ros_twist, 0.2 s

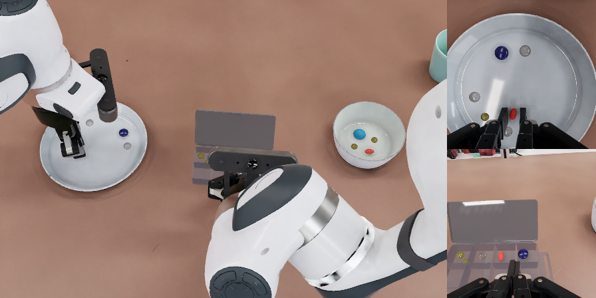R 446 -15 29, 79 -4 -62, -5 -100 0, 1. L 497 289 16, 0 0 -100, -96 -29 0, 19. Camera -3 -6 854, 51 4 -86, 5 -100 -2

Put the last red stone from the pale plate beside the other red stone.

right_twist: {linear: {x: 0.000, y: 0.000, z: 0.000}, angular: {x: 0.00, y: 0.00, z: 0.00}}
right_gripper: {position: 0.000}
left_twist: {linear: {x: -0.002, y: 0.000, z: 0.001}, angular: {x: 0.00, y: 0.00, z: 0.00}}
left_gripper: {position: 0.000}
